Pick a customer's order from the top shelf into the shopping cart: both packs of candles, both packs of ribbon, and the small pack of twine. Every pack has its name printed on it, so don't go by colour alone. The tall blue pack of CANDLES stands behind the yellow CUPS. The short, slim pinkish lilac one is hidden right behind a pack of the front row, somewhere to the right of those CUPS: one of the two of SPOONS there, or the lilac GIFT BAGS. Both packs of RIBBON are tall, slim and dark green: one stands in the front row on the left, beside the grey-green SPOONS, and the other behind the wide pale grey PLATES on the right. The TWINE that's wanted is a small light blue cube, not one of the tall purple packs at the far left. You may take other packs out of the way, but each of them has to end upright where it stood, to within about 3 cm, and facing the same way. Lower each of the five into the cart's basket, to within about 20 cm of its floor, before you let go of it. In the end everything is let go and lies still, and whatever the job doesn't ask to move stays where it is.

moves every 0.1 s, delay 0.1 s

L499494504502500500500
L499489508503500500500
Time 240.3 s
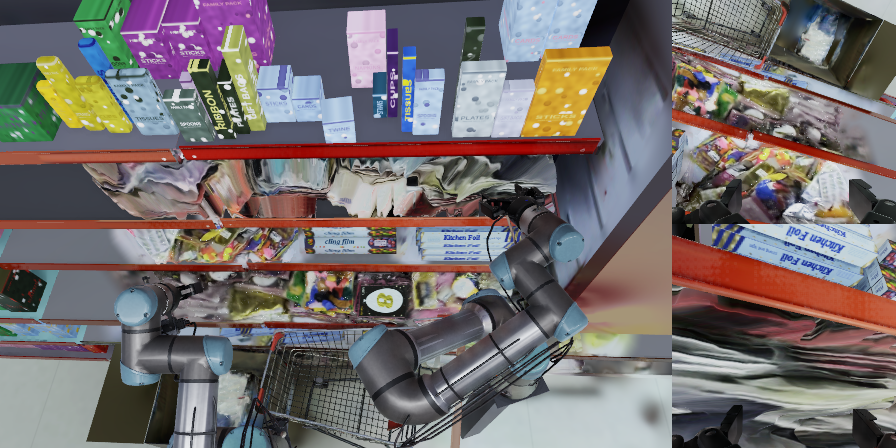C560 R581788432476553581404500472088 L370792367486589544404499471088

L496472518508500499500
L494457528512501499500
L492441537516502499500
L489430544519502499500
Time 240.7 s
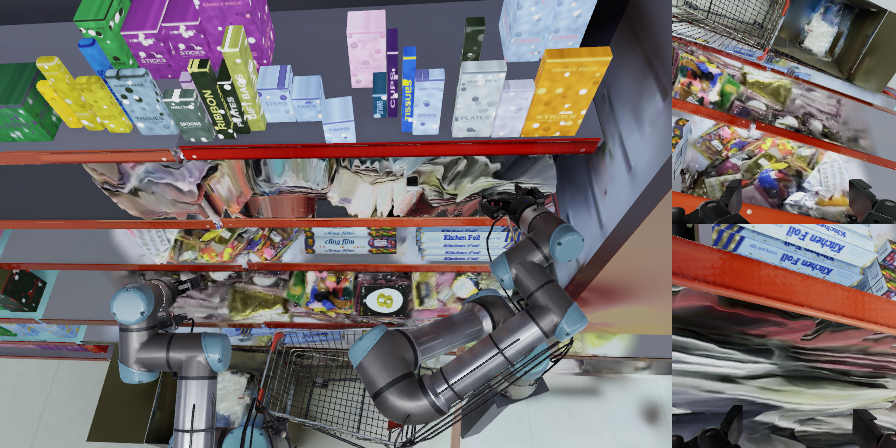C560 R581788432476553581404500472088 L369787371486586549404501471088

L488423547520503500500
L490439537516502501500
L489437538516503501500
L488434539516503502500
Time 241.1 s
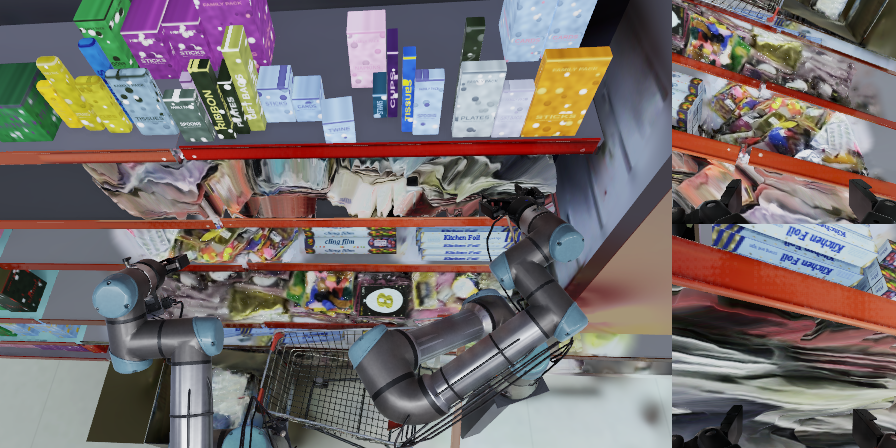C560 R581788432476553581404500472088 L367770381488578561404506473088

L486427543518504502500
L485421546519505503492
L488438536515504503492
L488436537516504503492
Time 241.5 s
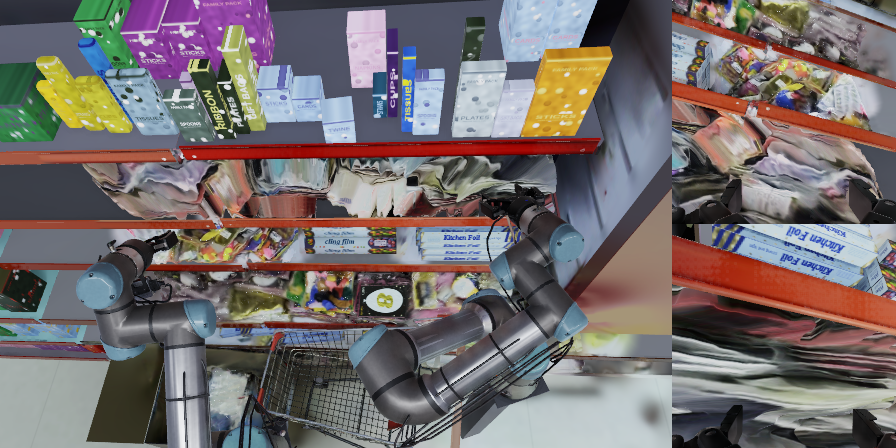C560 R581788432476553581404500472088 L364754391489569572403508477088

L488435539516504503490
L487428543518505503491
L486422547520506503491
L489439537516505503491
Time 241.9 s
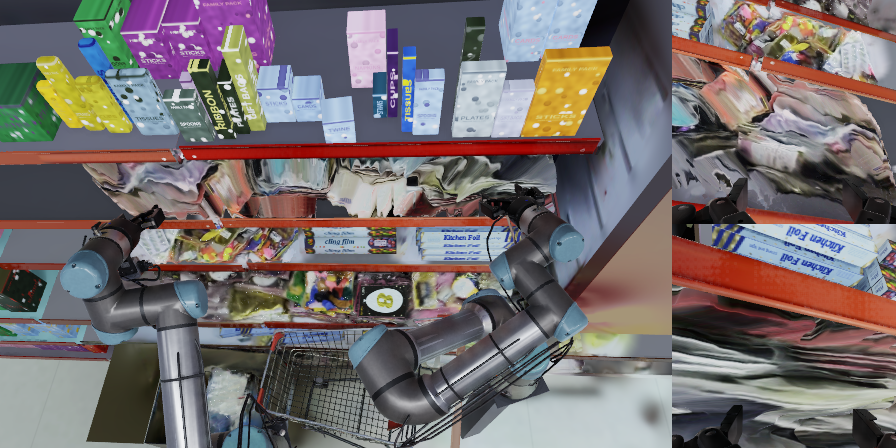C560 R581788432476553581404500472088 L361738400490558581402508482079

L489437539516505503492
L489435540517506502489
L488429545519507501493
L487423548521508500494
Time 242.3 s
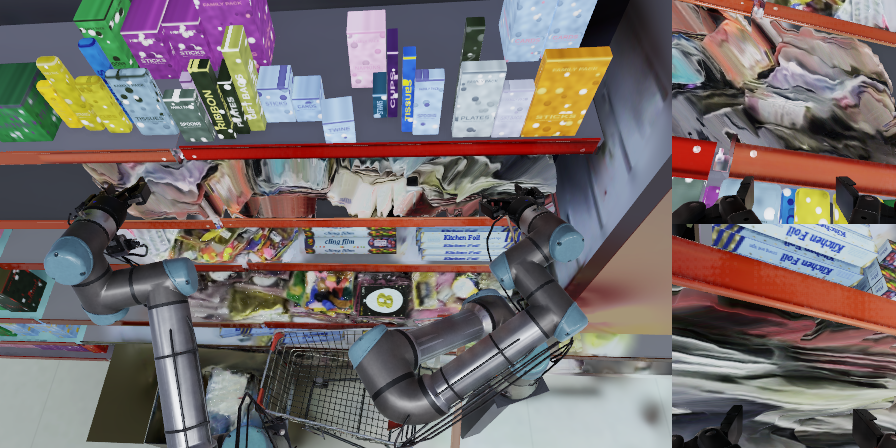C560 R581788432476553581404500472088 L359723410493546589401509487070

L489440538517506500494
L489438538517507499495
L488436540518507500500
L487430545520508500500
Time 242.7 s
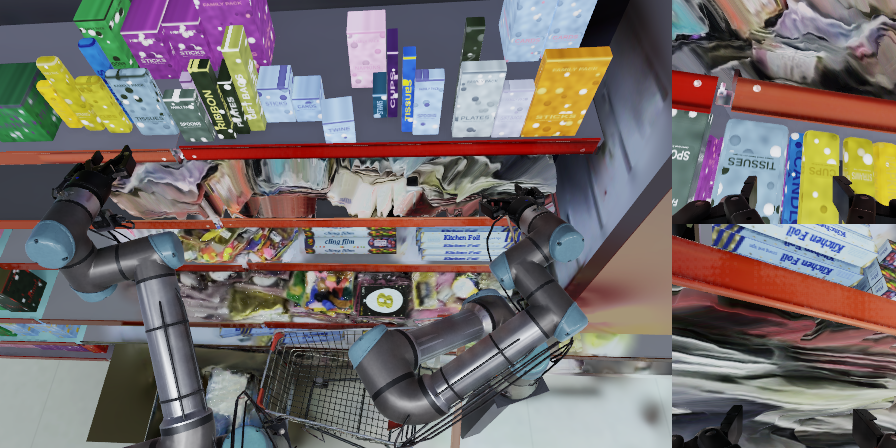C560 R581788432476553581404500472088 L356706420498532595401511495065

L486426552521508503500
L489443541516506503500
L488443544516506505500
L488446549516504508500
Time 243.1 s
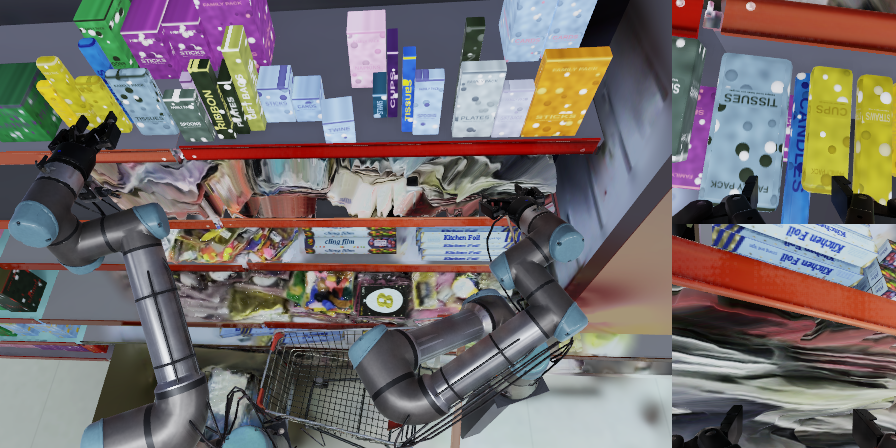C560 R581788432476553581404500472088 L353690431504516599401510503064

L488442558517503511500
L491455547514502510500
L494469534510501507500
L498483520506500504500
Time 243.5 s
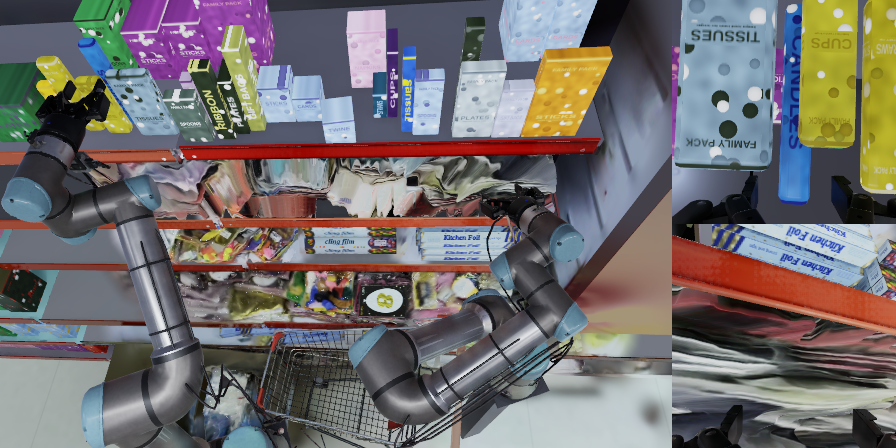C560 R581788432476553581404500472088 L351677443506504600400502506064

L499492510503500502500
L500496505
L500498503
hold
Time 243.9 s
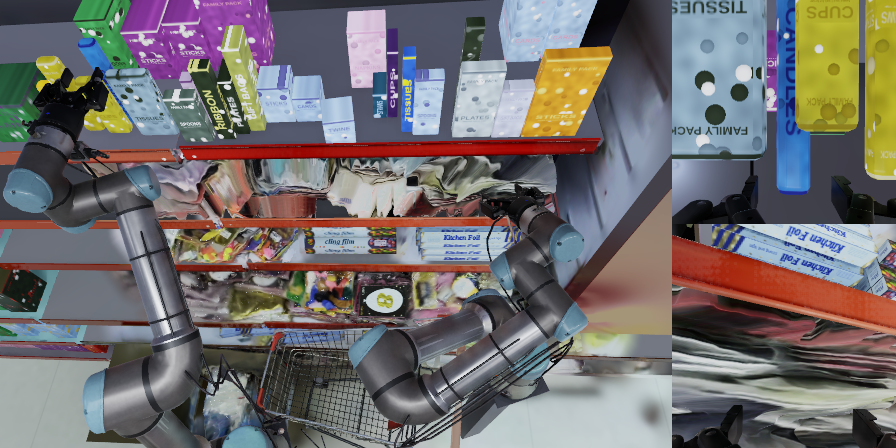C560 R581788432476553581404500472088 L350674447506500600400500506064

hold
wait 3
L500501504
L500501508
L499501514
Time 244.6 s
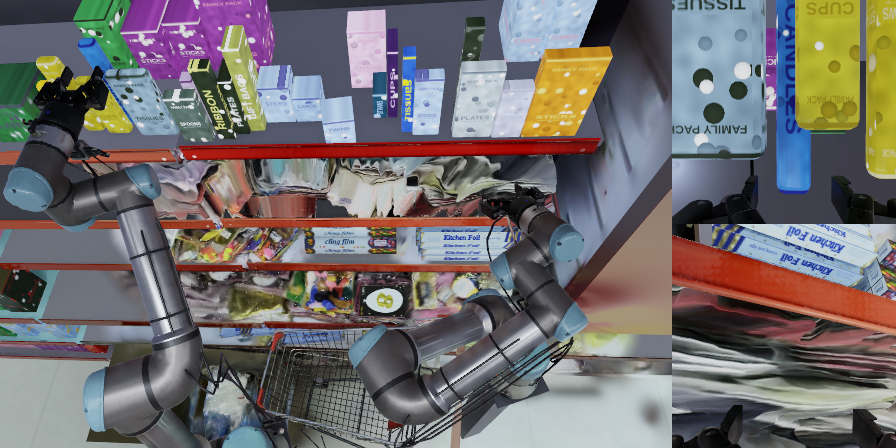C560 R581788432476553581404500472088 L350674448506500600400499506064

L499501518
L499500521
L500500522
L500500523
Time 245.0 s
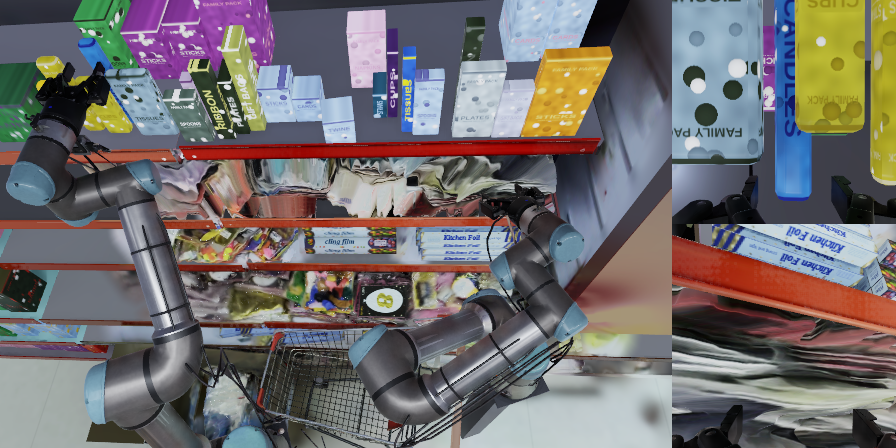C560 R581788432476553581404500472088 L350674451506500600400500506064

L500500523
L501500523
L501500523
L501500522
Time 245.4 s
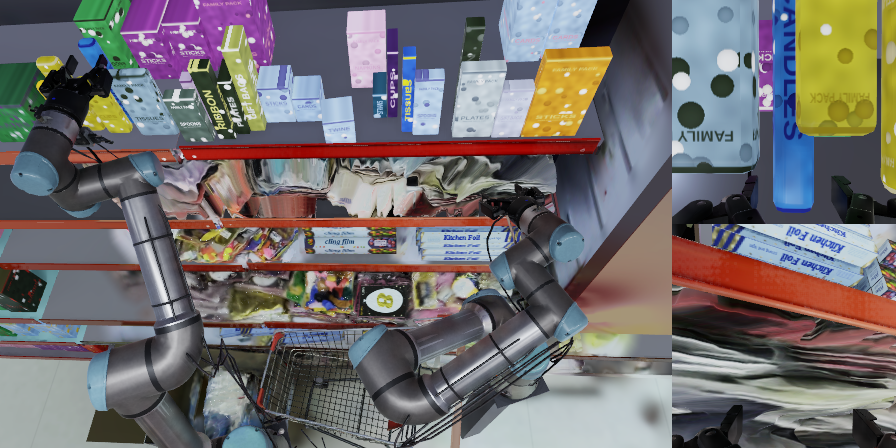C560 R581788432476553581404500472088 L351674457506500600400500506064

L501501521
L501501516499501500460
L500501511499501500460
L500500506499501500460
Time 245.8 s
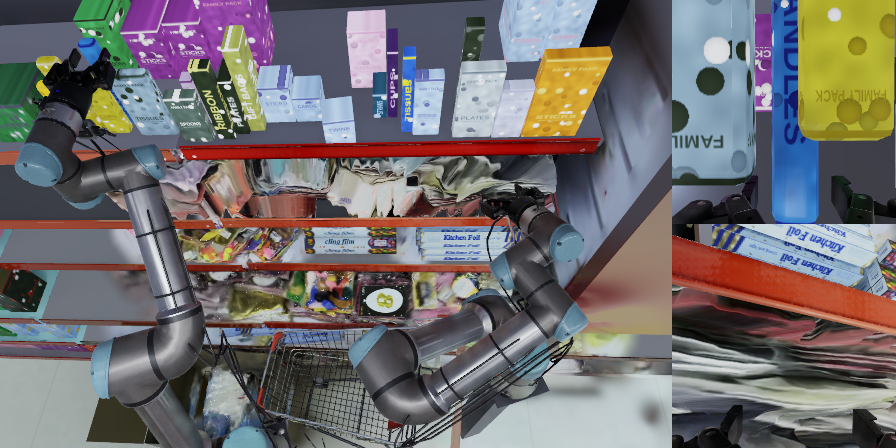C560 R581788432476553581404500472088 L351674462506500600400500506064

L500500503
L500500502500500500460
L500500501500500500461
L500500500500500500468
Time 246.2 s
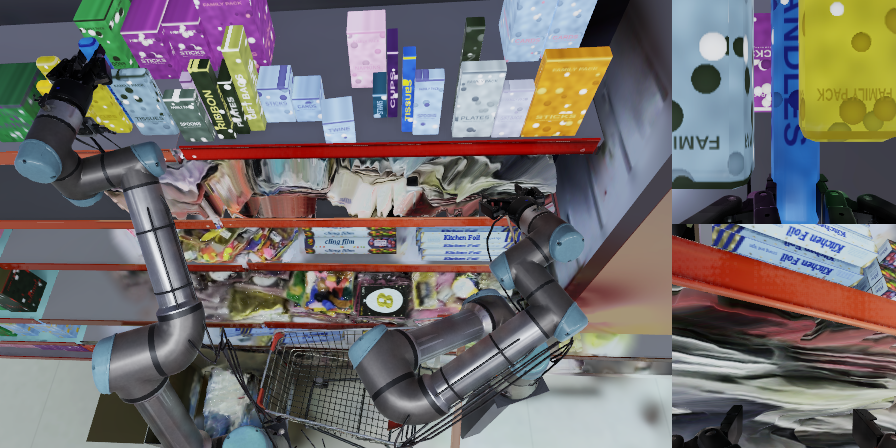C560 R581788432476553581404500472088 L351674463507501600400500507032

L500500500500500500468
L500500500500500500468
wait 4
L503496501502499502490
L507492502505499504490
L514484503509498507490
L521476503512497510490
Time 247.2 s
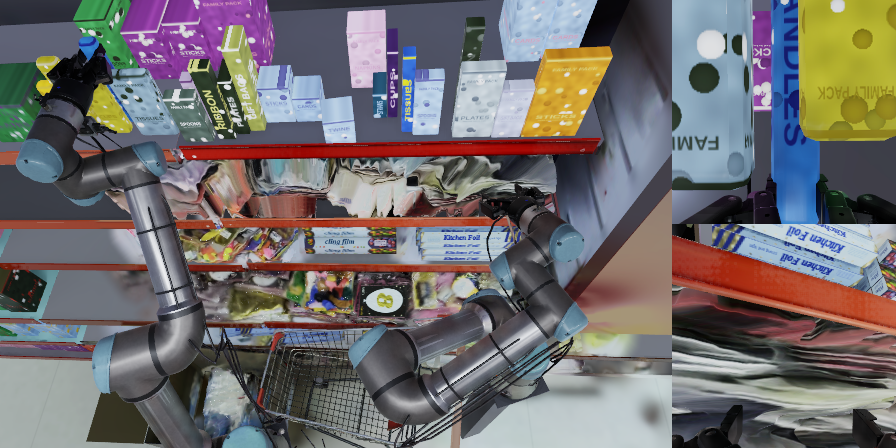C560 R581788432476553581404500472088 L351674463507499600400498507032

L530463498516497513490
L538453494519497515490
L542446486521497518490
L544442478524498519490
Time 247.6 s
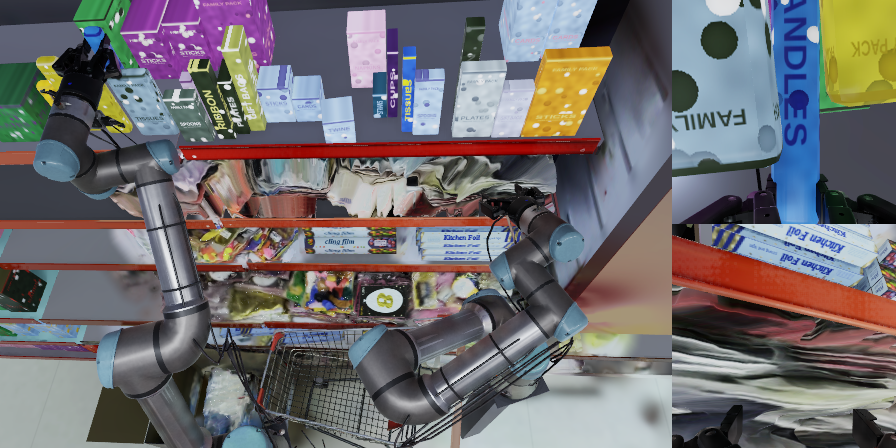C560 R581788432476553581404500472088 L358667464505488599401488504032

L542442468525497521490
L540444461526497521490
L536444451525494522490
L534444444524492523490
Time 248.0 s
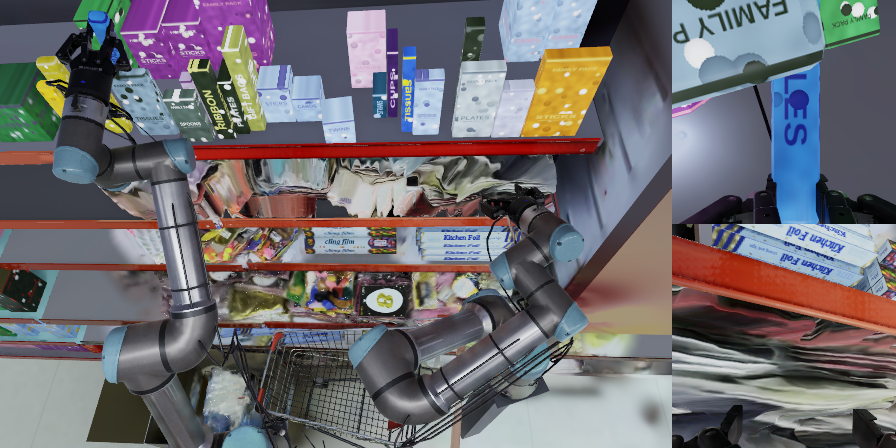C560 R581788432476553581404500472088 L368653458507469595404471497032

L529442437519488522490
L521455450513490516490
L517454447508487515490
L512455444501484514490
